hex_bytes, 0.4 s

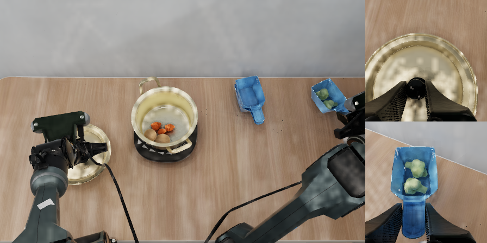R 407 899 461, -30 73 61, 90 -1 44, 25. L -257 898 363, -9 88 46, 98 0 18, 22. Camera 976, 0 90 44, 100 0 0

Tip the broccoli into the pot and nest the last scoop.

9496BF7C87FF7B26CBFFF800800800800800800FFF
